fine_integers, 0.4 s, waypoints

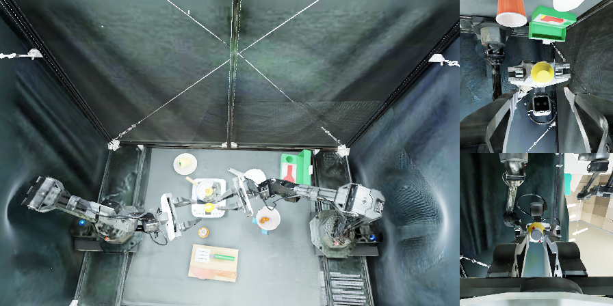R 51 37 284, -34 94 0, -94 -34 2, 17. L 20 110 317, 29 -82 -50, 94 34 -1, 52. Camera -206 16 1263, 43 -2 -90, 2 -100 3
5119,3723,28373,-14578,10420,14739,1732,2045,10966,31692,12507,17885,-7305,5207

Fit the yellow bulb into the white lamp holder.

5085,3755,28421,-14579,10397,14763,0,3739,7444,29508,12609,17980,-7313,5248
